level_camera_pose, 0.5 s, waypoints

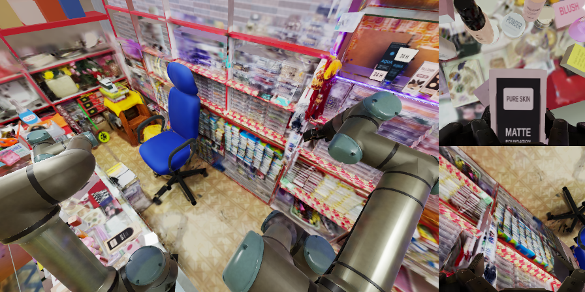R 406 512 521, -1 87 49, -100 1 -4, 87. L -793 830 522, -7 100 -6, -53 1 85, 62. Camera 925, 1 73 69, 100 -1 0
R601628380499587549400501496087 L302708380493600494447501585062

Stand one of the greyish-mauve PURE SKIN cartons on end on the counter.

L329670365448577463444502583062
